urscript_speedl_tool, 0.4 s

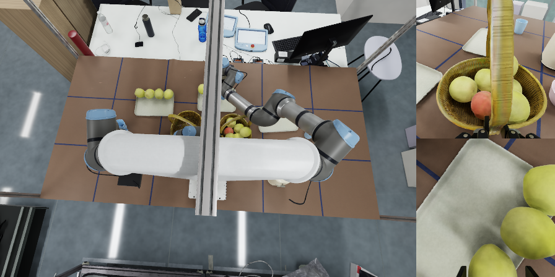R 98 1536 875, 1 100 -7, -56 7 83, 87. L 85 1458 482, 68 70 20, 35 -7 -94, 22. Camera 1587, 0 96 29, 100 0 0

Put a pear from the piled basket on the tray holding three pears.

speedl(in_tool([-0.001, -0.001, -0.017, 0.00, 0.00, 0.00]), a=5) # right
rq_move(1) # right
speedl(in_tool([0.000, 0.000, 0.000, 0.00, 0.00, 0.00]), a=5) # left
rq_move(255) # left
